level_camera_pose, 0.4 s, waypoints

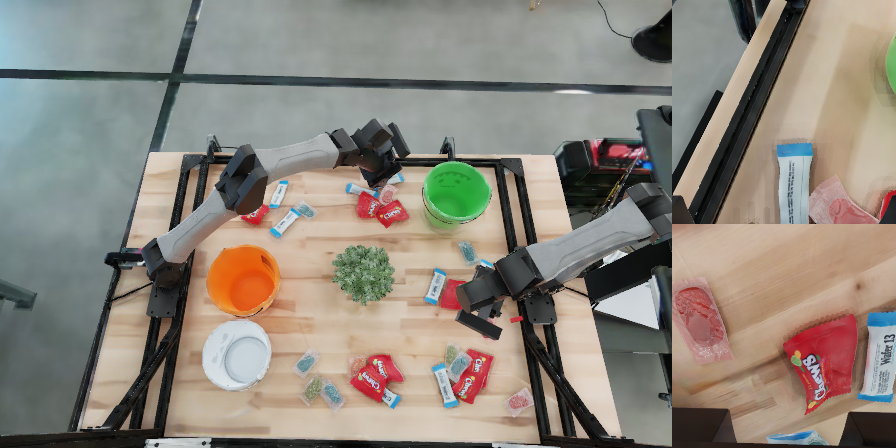R 349 981 295, -3 99 11, -89 -8 46, 22. L 114 1022 607, 58 79 21, 33 0 -94, 45. Camera 1045, -1 91 41, 100 1 0
R587745324497599511411492546022 L529755402558579521533500406045

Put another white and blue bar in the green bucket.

R587745324497599511411492546017 L530761401557580519532500405034
